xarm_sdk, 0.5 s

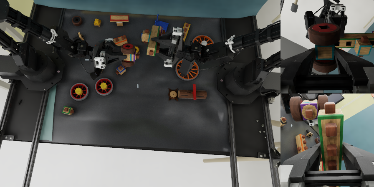R 64 -45 211, 13 99 2, 49 -8 87, 31. L 19 63 200, -6 -100 5, 87 -8 -49, 31. Camera -307 -14 811, 27 1 -96, 7 -100 1
right.set_servo_cartesian([64.2, -44.9, 210.7, 88.8, -29.4, 173.4])
right.set_gripper_position(406)
left.set_servo_cartesian([19.1, 62.8, 199.6, -84.0, 60.3, -178.2])
left.set_gripper_position(401)

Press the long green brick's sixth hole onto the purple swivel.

right.set_servo_cartesian([50.1, -22.5, 182.1, 92.6, -28.4, 173.8])
right.set_gripper_position(0)
left.set_gripper_position(0)
